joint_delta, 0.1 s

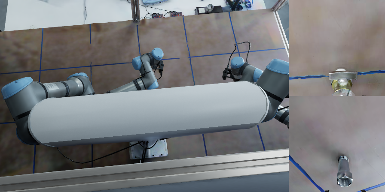R joints 48 -109 113 -90 114 -21, 286 -699 74, -22 -39 -89, 87 -50 0, 52. L joints -28 -157 -68 -72 -101 28, 459 -8 79, 2 31 -95, -100 8 1, 58. Camera -161 26 1499, 30 -2 -95, -10 -99 -1

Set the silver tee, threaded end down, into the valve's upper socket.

R479532467510502530499 L491508453539495508517
